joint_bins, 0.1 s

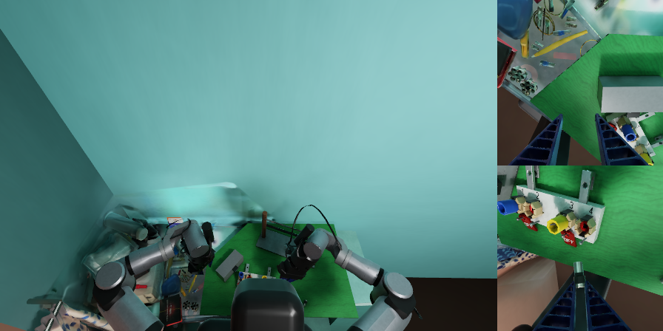R joints -65 -68 53 -109 -107 76 -43, 296 -113 195, -15 43 -89, 4 -90 -44, 12. L joints -80 76 -63 -114 95 88 -21, 339 215 222, 2 3 -100, 78 -63 0, 39. Camera -65 0 1267, 71 3 -71, 2 -100 -2

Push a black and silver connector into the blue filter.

122 137 131 139 127 133 130 0 128 128 128 128 128 128 128 98
